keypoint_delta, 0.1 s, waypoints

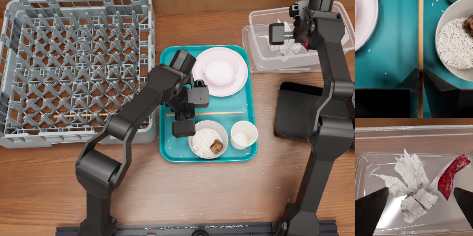R 357 797 565, 7 83 56, 100 -9 1, 86. L 26 842 317, 34 94 0, 3 -1 -100, 4. Camera 911, -1 94 34, 100 2 0

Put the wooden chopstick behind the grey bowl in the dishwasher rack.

R487477479540495501460502500 L490470498499499506499499497
